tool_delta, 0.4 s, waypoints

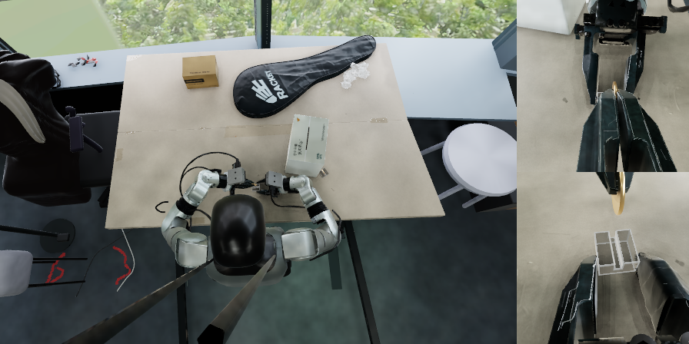R -10 983 269, -89 46 3, 4 1 100, 28. L -37 932 267, 86 52 5, 5 0 -100, 2. Camera 994, -1 95 32, 100 1 0

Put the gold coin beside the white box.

R499501500500500501490 L530500467500509499498
